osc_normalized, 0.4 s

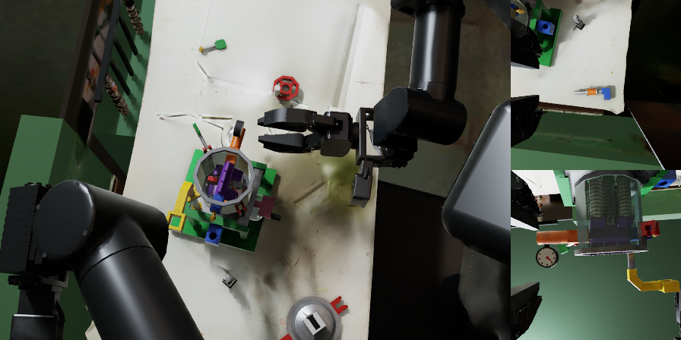R 387 -147 196, 98 20 -2, 3 -5 100, 62. L 554 153 307, 0 -2 -100, 98 21 0, 32. Camera 304 198 1105, 8 -29 -96, -97 -26 0

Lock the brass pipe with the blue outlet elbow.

[-0.002, -0.002, 0.000, -0.001, 0.000, -0.001, -0.53, 0.074, 0.096, -0.334, 0.010, -0.013, 0.027, 0.10]
